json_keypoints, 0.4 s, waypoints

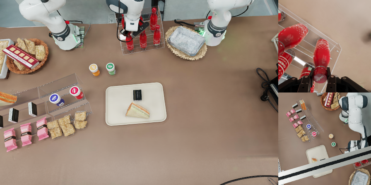R 76 458 176, -22 -22 -95, 69 -72 0, 30. Camera 859 542 1054, -38 -3 -92, 4 100 -5
{"arm": {"points": [102.5, 483.9, 290.1, 58.5, 475.9, 176.0, 92.9, 440.1, 176.1]}}

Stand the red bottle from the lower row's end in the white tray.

{"arm": {"points": [103.7, 484.7, 331.3, 69.9, 466.0, 217.3, 84.1, 451.3, 217.3]}}
